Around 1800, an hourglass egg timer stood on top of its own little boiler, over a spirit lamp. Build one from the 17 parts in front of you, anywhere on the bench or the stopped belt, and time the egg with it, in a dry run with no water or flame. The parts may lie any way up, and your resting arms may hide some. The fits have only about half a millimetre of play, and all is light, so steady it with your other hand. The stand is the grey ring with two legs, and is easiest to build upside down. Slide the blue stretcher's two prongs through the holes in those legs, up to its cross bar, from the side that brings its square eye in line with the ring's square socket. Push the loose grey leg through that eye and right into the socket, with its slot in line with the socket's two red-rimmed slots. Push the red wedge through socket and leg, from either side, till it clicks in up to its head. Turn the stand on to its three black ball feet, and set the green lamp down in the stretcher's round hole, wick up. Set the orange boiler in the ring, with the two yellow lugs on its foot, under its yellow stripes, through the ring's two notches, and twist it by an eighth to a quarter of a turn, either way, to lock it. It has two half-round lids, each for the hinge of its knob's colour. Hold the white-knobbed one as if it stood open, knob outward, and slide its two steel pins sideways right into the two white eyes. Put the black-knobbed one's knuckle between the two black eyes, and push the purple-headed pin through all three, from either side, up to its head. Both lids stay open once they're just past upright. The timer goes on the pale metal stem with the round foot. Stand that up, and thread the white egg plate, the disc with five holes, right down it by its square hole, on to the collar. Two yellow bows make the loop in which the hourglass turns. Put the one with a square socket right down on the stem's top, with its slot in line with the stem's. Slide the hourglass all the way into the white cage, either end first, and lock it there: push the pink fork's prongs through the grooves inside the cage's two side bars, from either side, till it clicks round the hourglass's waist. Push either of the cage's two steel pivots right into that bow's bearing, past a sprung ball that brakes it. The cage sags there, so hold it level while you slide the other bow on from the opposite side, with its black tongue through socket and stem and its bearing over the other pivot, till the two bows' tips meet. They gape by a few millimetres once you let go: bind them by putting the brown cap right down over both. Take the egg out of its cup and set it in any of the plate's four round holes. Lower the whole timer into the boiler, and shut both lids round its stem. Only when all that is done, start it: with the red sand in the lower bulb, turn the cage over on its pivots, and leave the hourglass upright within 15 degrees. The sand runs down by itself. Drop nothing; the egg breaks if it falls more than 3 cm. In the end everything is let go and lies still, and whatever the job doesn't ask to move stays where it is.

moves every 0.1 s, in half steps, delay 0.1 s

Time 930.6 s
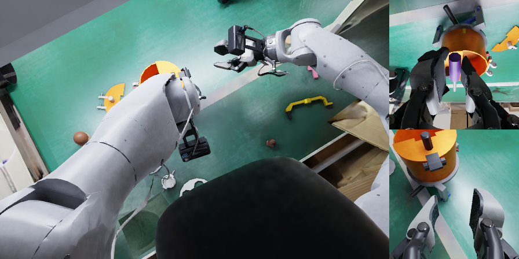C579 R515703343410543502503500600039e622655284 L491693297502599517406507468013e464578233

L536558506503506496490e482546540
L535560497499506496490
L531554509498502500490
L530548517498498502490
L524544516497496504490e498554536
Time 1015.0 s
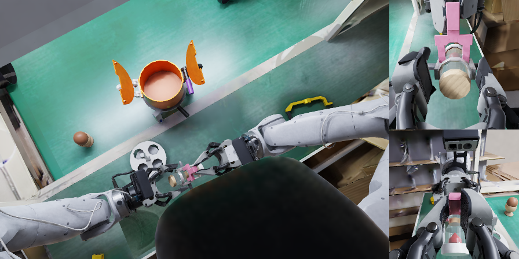C579 R500689261411478461460500592013e618653287 L495701258591507541541500409051e411622227

R495516495
R495516495 L504498499
R495516495 L504496499
R494516497 L502496500
R494516497 L502496500
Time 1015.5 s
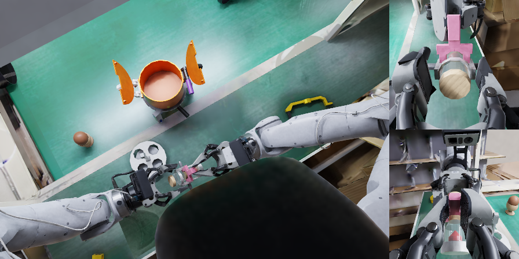C579 R499692260411478461460501592013e616655288 L495701258591507541541500409051e411622227

R494518497 L502496500
R494516497 L502496500
R496512497 L502496500
R500506498 L502496500
R500504498 L502496500
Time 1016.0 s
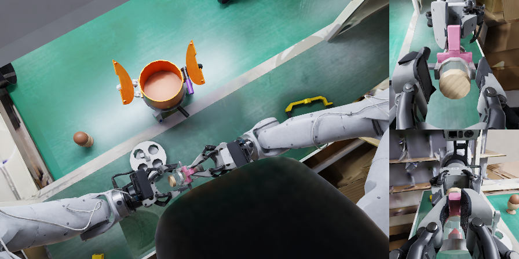C579 R498694260411478461460501591013e614656288 L495701258591507541541500409051e411622227

R500504498 L502496500
R500504498 L502498500
R500504498 L502498498
R500504498 L502498498
R500504498 L502498500
R500504498502500498514
R500504498502500498513
R500504500500500498510
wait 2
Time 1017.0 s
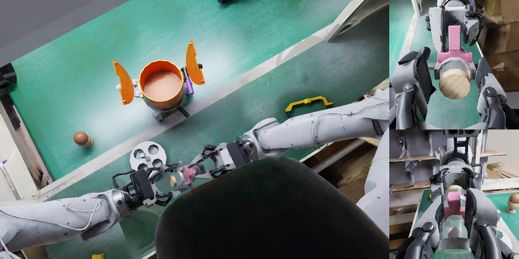C579 R498695260411479461460500592025e614656288 L495700258591506541541500409051e411621227

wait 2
L496500497494500515490
L494496497485500530490
L494484499485500534490
L494484499486500536490
L496484499486500536490
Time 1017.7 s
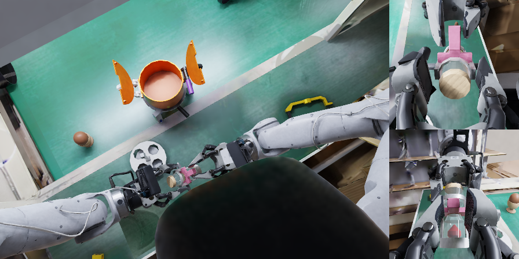C579 R498695260410479461460500592025e615656288 L494701257587529539541499409051e414607225

L498480500486502534490e531410470
L498480500486502534490e536414467
L499480504486500534490
L502480502486502534490
L502480502486502534490
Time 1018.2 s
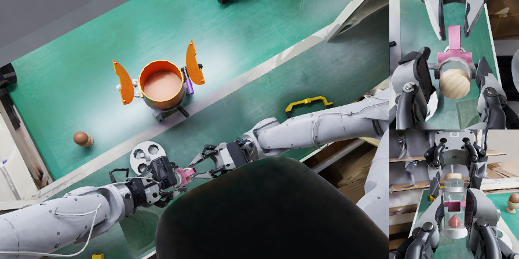C579 R498695260410479461460500592025e615656288 L493699257573561532541498409051e425585220

L502482502486502536490
L504482503486502536490
L506482503486502536490e561452475
L505482505488504535490e558462477
L509480507488504535490
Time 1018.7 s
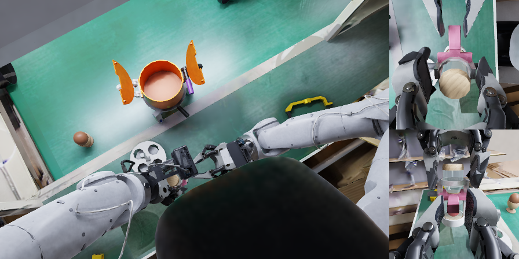C579 R498695260410479461460500592025e615656288 L492696256548585520542498409051e442570215

L507482509486502536490
L507484509489502533490
L506486511489502531490e557488499
L507490507492502523490e536496502
L511488510493502521490
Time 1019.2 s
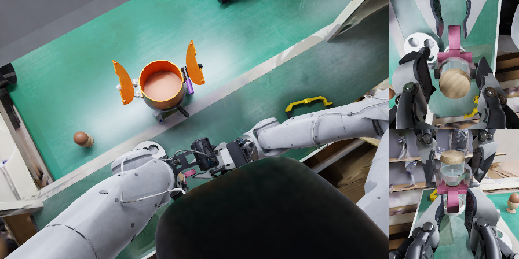C579 R498695260410479461460500592025e615656288 L493693257521597508542498409051e459565213

L507488507490500525490
L507490509493502521490
R500500500500500500481 L505494507496502510490
R500500500500500500481 L503496505
R500500500500500500489
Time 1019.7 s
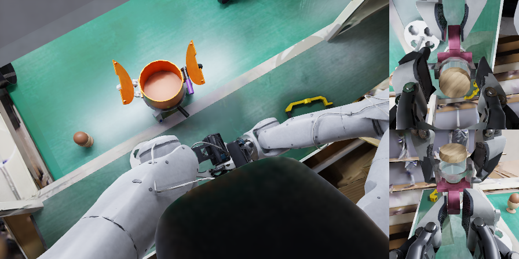C579 R498695260410479461460500592016e615656288 L494691257507600501541498409051e468564215

R500500500500500500493
R500500500502500500493
R500500500502500500493
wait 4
L500500502500500500515
L500500502500500500515
L500500500502500500512
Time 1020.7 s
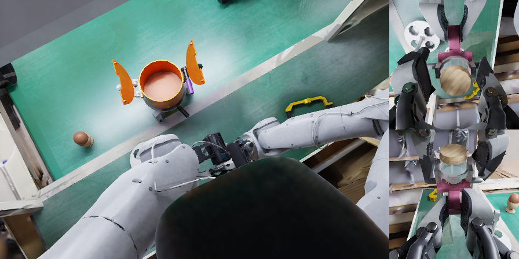C579 R498695260410480460460500592014e615656288 L494691258507600501541498409058e468564214

L499502496
L497502495
hold
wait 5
L500472500
L500442498
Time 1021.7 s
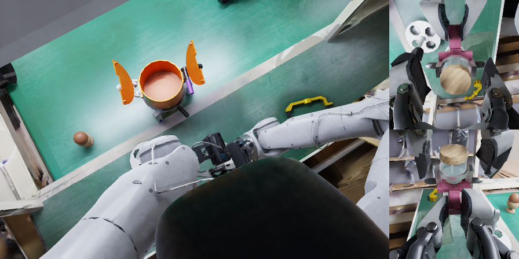C579 R498695260410479461460500592014e615656288 L494690257506600502541499409065e467564214

L497426504496500501500
L493424509489498504500e474492474
L482450513478496509500e483506516
L476478512470494509500
L456508507468490513500
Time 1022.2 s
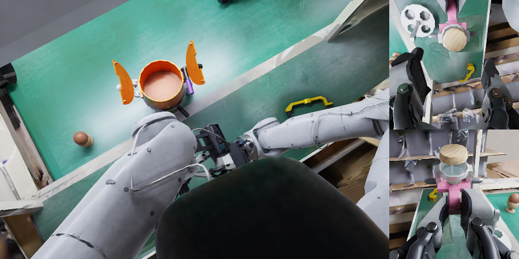C579 R498695260410479461460500592014e615656288 L491675257502599488543489410065e463563210

L441522503467488515500
L436532494473488516492e478536561
L436536492480490513492e468532550
L443536487482492509494
L444538485491492509494
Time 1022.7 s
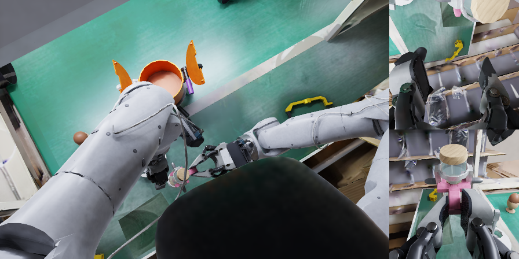C579 R498695260410479461460500592014e615656288 L476681256491593465553475419058e461570223

L445540479497494508495
L443542475499494508500e462512508
L462528482499496504500e467510505
L469528479500496502495
L457536477503496505495
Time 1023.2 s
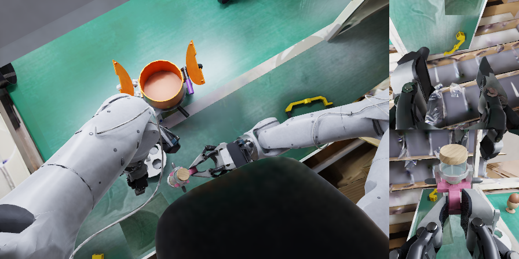C579 R498695260410479461460500592014e615656288 L463690252487592463559477423053e455573226

L446542469503496505500
L465528478e470508499
L467528477504500503500e466508497
L460536473506500503500
L451542462504500503500
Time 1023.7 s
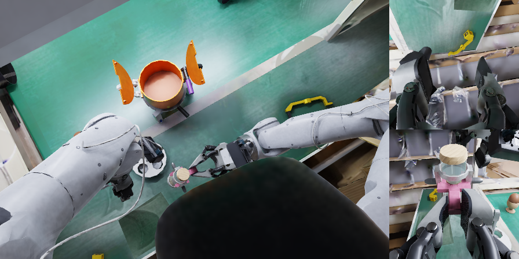C579 R498695260410479461460500592014e615656288 L452699247484593467561483422049e449575226

L468528475
L470526471504500499492
L460534469510504500492
L452540456508504499495
L470526469e461512490
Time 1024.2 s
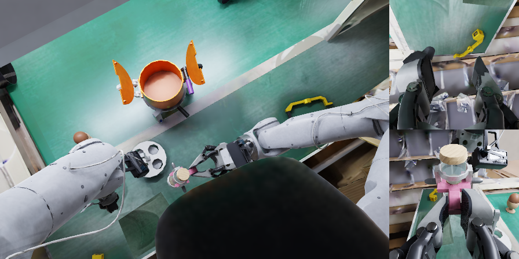C579 R498695260410479461460500592014e615656288 L441708240483595474559489420042e441576224

L471526467504502499495e457514487
L465536466510506500495
L459540451509506497500
L473526463
L476524462505506497500
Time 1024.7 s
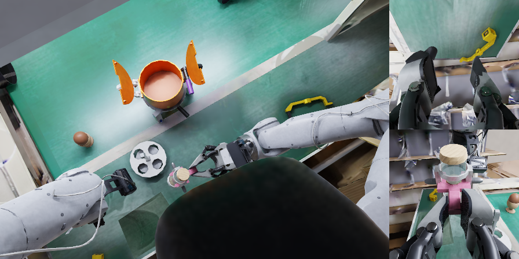C579 R498695260410479461460500592014e615656288 L432716232483597482555494417037e432579221

L468532457509512495500
L465536440507512493500e452520472
L478524458503508494500e465516478
L483522455503510492500
L476528450507518491500
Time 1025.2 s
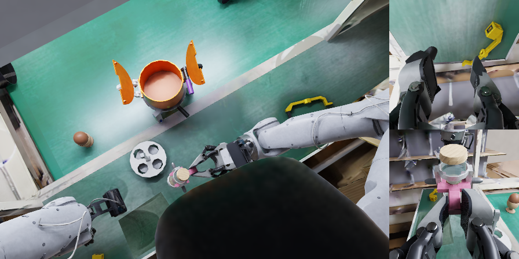C579 R498695260410479461460500592014e615656288 L425723222486598490545498411037e424583216

L472532431506518489500
L483520455503510494500
L485520453501510494500
L482528449504518488500
L474532433502518488500
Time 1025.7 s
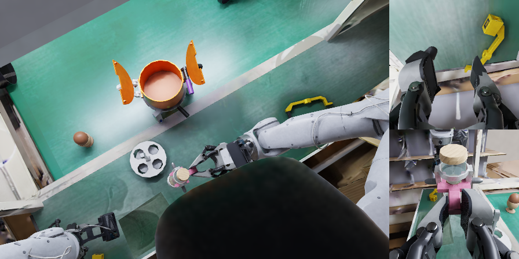C579 R498695260410479461460500592014e615656288 L421729211493600498530500405037e418587213

L474534433502520488500
L478534432500520488500
L480532434500518490500
L485520457499510494500
L487518466499508494500
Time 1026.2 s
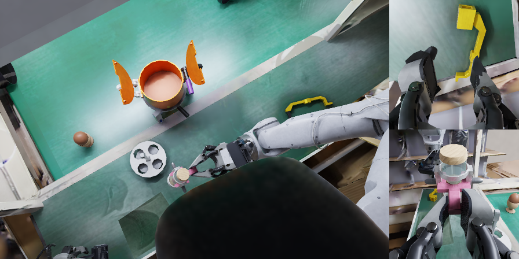C579 R498695260410479461460500592014e615656288 L417737196504600501513500401037e411596212

L486520472501510494500
L487522468499508496500
L490518476499506496500
L491514480
L490510484500504498500
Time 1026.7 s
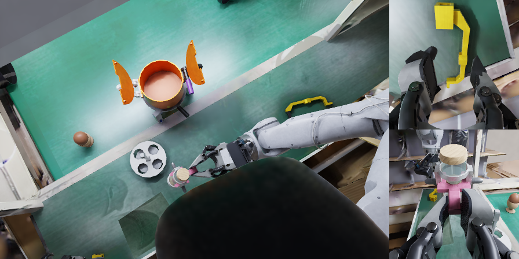C579 R498695260410479461460500592014e615656288 L415742190509600500506500400037e408601211

L494508487
L494508489500502498500
L494508489500504498500
L492508489
L493508491500502498500
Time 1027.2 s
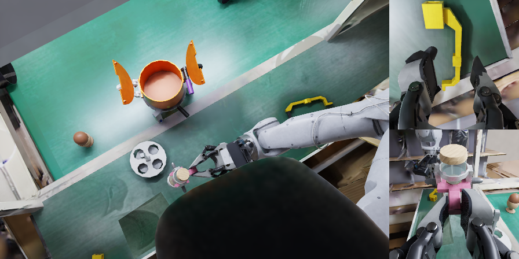C579 R498695260410479461460500592014e615656288 L414744187512599500503500400037e406604210

L495504495
L494502497
hold
hold
L500520500
L500536500
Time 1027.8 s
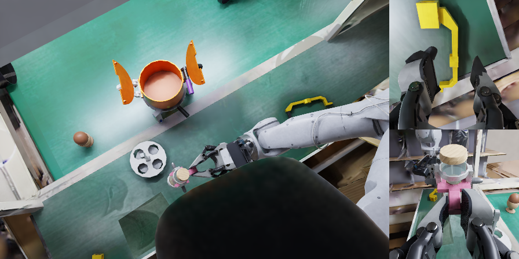C579 R498695260410479461460500592014e615656288 L413745185512599501503500400037e405606209

L504536499
L502530500
L502524500
L502520500
L502518500
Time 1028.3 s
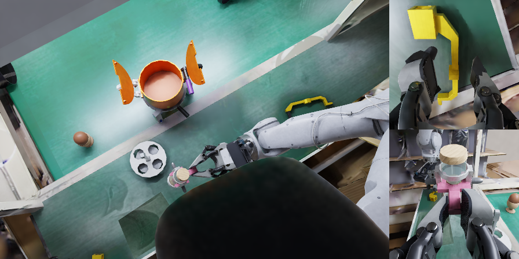C579 R498695260410479461460500592014e615656288 L414752185513599501503500400037e402613208

L500516500
L500510500
L500510500
L500512500
L500512500
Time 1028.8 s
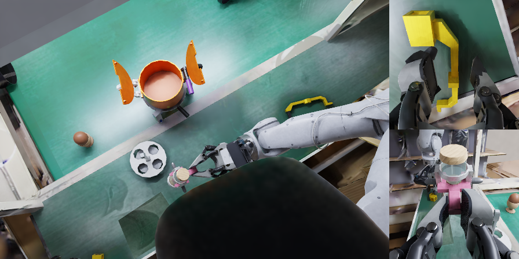C579 R498695260410479461460500592014e615656288 L414755185513599501503500400037e401616207

L498508500
L498504502500502502462
L498502502500502502462
L500500500500500500476
L500500498498500500490
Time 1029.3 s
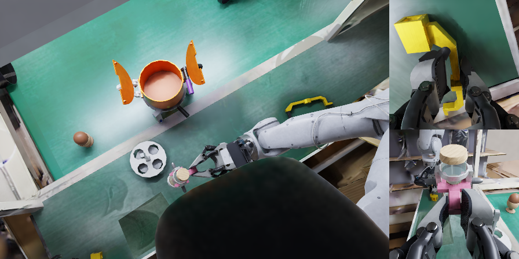C579 R498695260410479461460500592014e615656288 L414757186512599501502500400011e401617207

L500500500498500500490
L500500500500500500490
hold
hold
hold
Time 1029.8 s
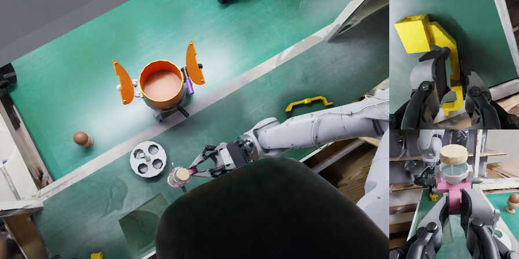C579 R498695260410479461460500592014e615656288 L414757186512599500502500400011e401617207

hold
L500500500500500500514
L500500500500500500510
L500500500500500500507
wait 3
L502500500500494500500
L504500501500488500500
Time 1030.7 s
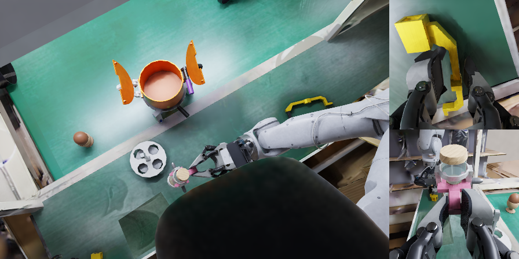C579 R498695260410479461460500592014e615656288 L414757185512599500503500400020e401617207

L508500503500484500500
L508500503500484500500
L505500505500492500480
L501500504502498500480
L501498504502500500491
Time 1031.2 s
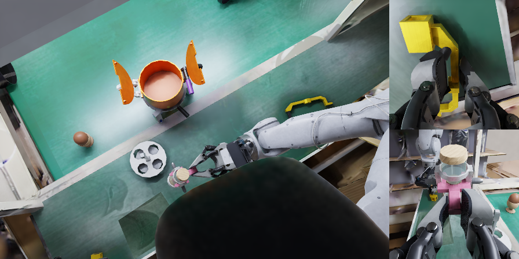C579 R498695260410479461460500592014e615656288 L415757185512599501513499401009e400617204

L501498504500500500492
L501500504500500498492
L499500504502500500492
hold
hold
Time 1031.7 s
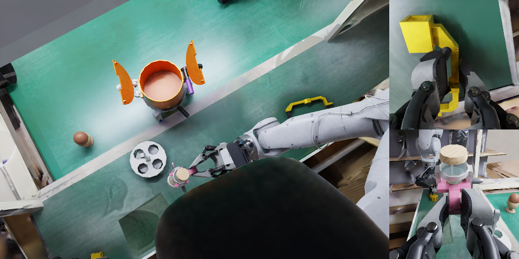C579 R498695260410479461460500592014e615656288 L415757186511599502513500401008e400616204

hold
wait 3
L502470502500498500492
L503440507500496500492
L508444528497480504492
L513460545495466507492
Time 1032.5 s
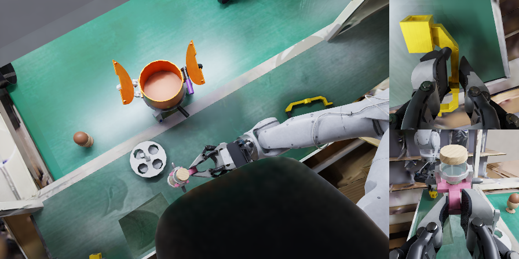C579 R498695260410479461460500592014e615656288 L416750186511599501518499402008e402610205

L522470554494464509492
L523472556494466509492
L523472556495466507492
L522472554494466509492
L522474554492466511492
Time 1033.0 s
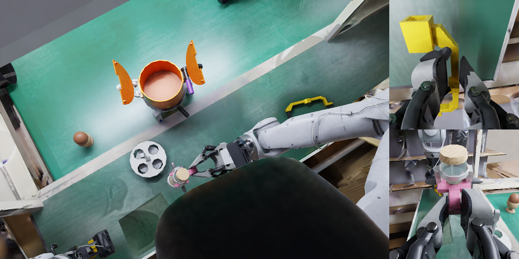C579 R498695260410479461460500592014e615656288 L421742198503600497550496413008e405601205

L524474552491466509492
L522474554490468511492
L520474554488468512492
L522476552488468512492
L520478552488470512492
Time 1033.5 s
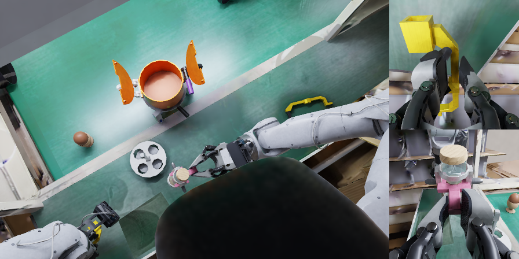C579 R498695260410479461460500592014e615656288 L426736209496599485575494435008e407598206

L519478549488470512492
L519478549488470512492
L521478548488468514492
L521478548486468514492
L521478546486468512492
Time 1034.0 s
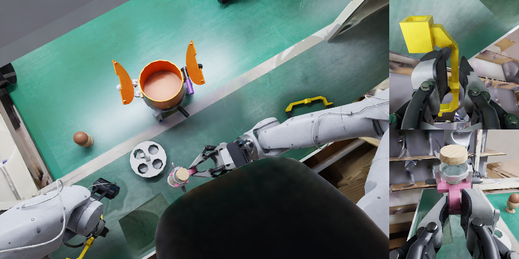C579 R498695260410479461460500592014e615656288 L431730220491595470592497461008e410599213

L519480546488468512492
L521480544488468510492
L524480542489466508492e508520528
L524482542489466508492e504522523
L526482539487466506492
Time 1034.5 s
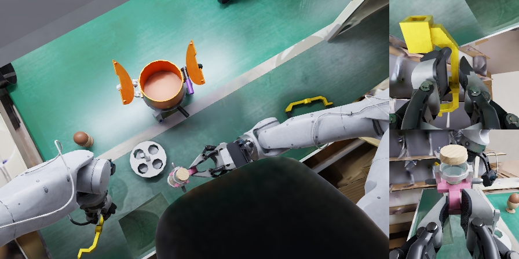C579 R498695260410479461460500592014e615656288 L436724230493590456600504492008e413602222

L526482539487464504492
L524482538489464502492
L527484537490464500492
L527484533490464498492
L527484533488464496492
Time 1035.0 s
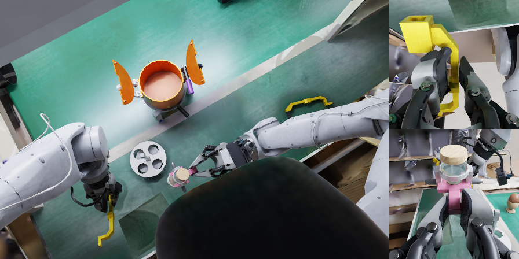C579 R498695260410479461460500592014e615656288 L443719239507584446597507524008e415606226

L525484532489462494492
L525486532491462494492
L526486530491462493492
L526484528489464490492
L524486528490464488492
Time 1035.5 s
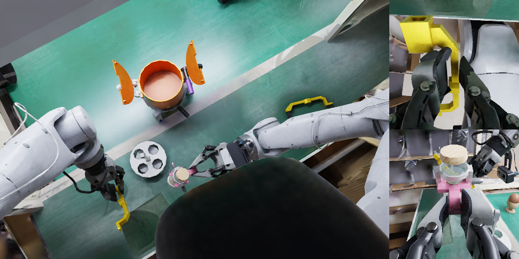C579 R498695260410479461460500592014e615656288 L450714246530578445584506554008e414610227

L524488530492464487492
L522488530492464487492
L522486530490464484492
L520488529491464482492
L518490529491464482492e495514495
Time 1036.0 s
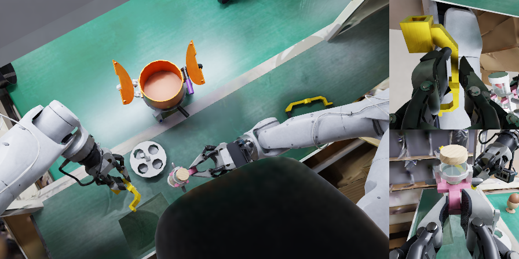C579 R498695260410479461460500592014e615656288 L456710253556568453562502578008e411615225

L516490527493466483492e495510495
L506496515495480491492
L506496515495482491492
L509494520496478489492
L507496519496480489492
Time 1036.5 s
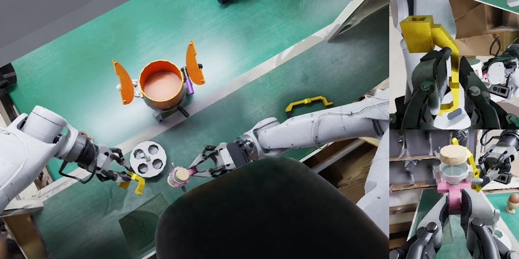C579 R498695260410479461460500592014e615656288 L460708259574558465543501590008e409618224

L504496511497488493492e503500505
L504496511497490493492e505496507
L502496511497490493492
L504498513499488492492
L504498513499486492492
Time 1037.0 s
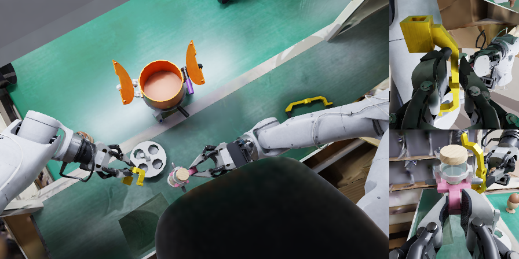C579 R498695260410479461460500592014e615656288 L461707262581552473532501595008e409619223

L504496515497486491492
L502496511497490493492e503500505
L501500504e505496507
hold
hold
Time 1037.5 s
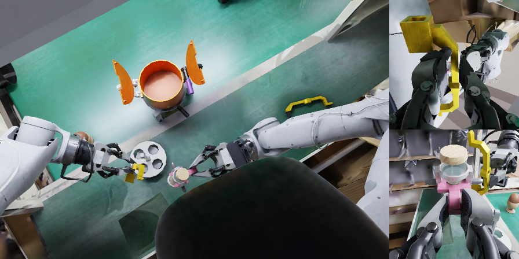C579 R498695260410479461460500592014e615656288 L461707264586547478524501597008e408620222

L502498502
L502498502
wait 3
L502496514499486492492
L504492529497474483492
L501494533497468479492
L501496535498468477492
L497496534498468477492
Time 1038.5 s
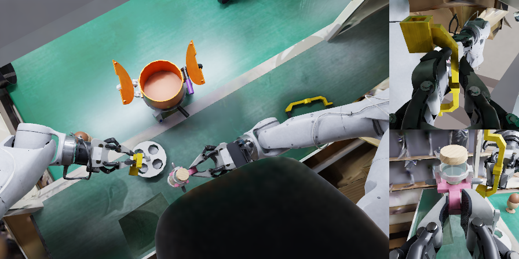C579 R498695260410479461460500592014e615656288 L462704270593536494506500600008e406624220

L495498534500468476492
L493498533501470478492
L493500529501474480492
L495500521502480486492
L496508512502488490492
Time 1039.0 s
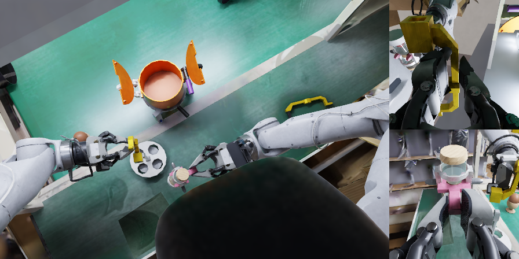C579 R498695260410479461460500592014e615656288 L461703280597518519481500598008e404632217

L499514506501494494492
L499518504499496496492e497528491
L499514504499496496492e498526489
L497512504501494496492
L497512504
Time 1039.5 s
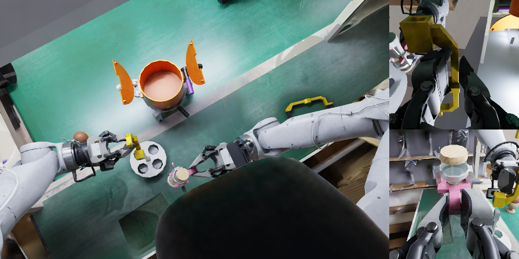C579 R498695260410479461460500592014e615656288 L461706282596513525475500597008e404637215

L497512504501496496492
L500508502
L502506498
hold
hold
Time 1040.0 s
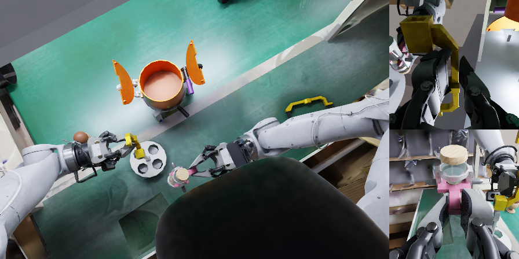C579 R498695260410479461460500592014e615656288 L461707282596511527473500596008e404639216

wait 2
L500504500502500500492
L498506500504500503492
L500510498
L500512498
L500512498
L500512500e499520492
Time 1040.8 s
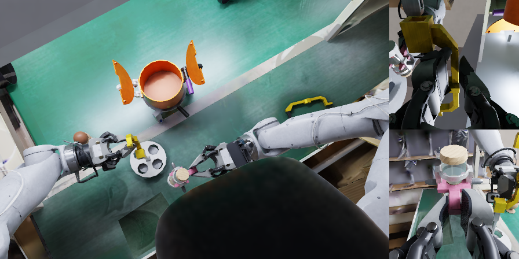C579 R498695260410479461460500592014e615656288 L461709282596511527473499596008e405641216

L500512500e500522490
L498512500
L498512498
L500514498
L500514500
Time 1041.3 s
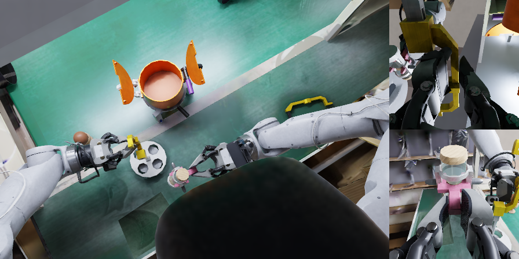C579 R498695260410479461460500592014e615656288 L461712282596511527473499596008e405644215

L500514500
L500514500e503520494
L500514498e501522492
L498512500
L498512500
